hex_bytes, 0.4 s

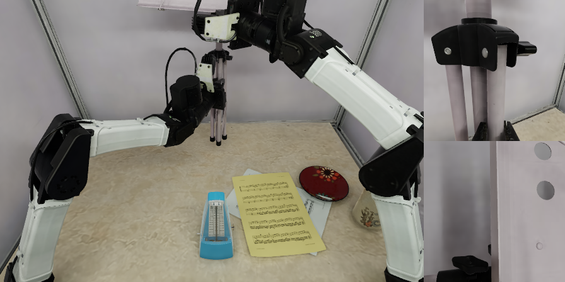R 20 136 635, -57 -8 82, 9 -100 -3, 4. L 18 335 684, 42 -9 90, 90 -4 -43, 12. Camera 666, -1 64 77, 100 1 0

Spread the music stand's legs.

80680080380D802812FFF6F681E7A084563C6E5FFF
